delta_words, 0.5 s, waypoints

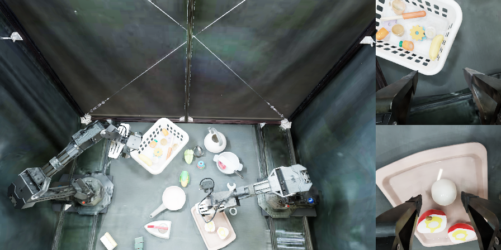R 141 1217 137, 1 100 -7, 98 1 20, 52. L -230 1000 380, 34 94 0, -26 9 -96, 62. Camera 1247, 2 89 45, 100 -3 0

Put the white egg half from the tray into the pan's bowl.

R right 3 down 12 near 3 ccw 1 tipright 1 close 1 L right 0 tipaway 0
